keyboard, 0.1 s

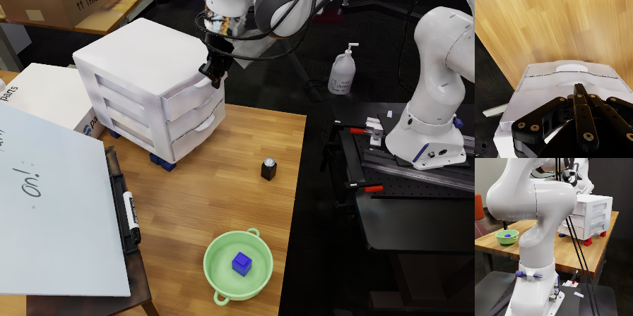R -54 510 713, -16 98 12, -57 1 -82, 1. Camera 789, 0 74 67, 100 0 0

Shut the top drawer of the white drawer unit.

-
